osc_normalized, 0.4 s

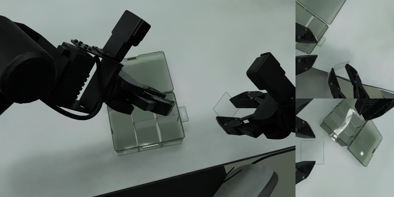R 374 -217 111, 43 37 -82, 62 -79 -3, 48. L 407 -79 157, -4 -64 -77, -82 -42 38, 26. Camera 149 19 845, 37 -9 -93, -24 -97 0

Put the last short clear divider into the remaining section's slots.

[0.061, 0.204, 0.123, 0.166, -0.229, 0.087, 0.25, -0.011, -0.060, 0.090, -0.062, 0.160, 0.209, 0.50]
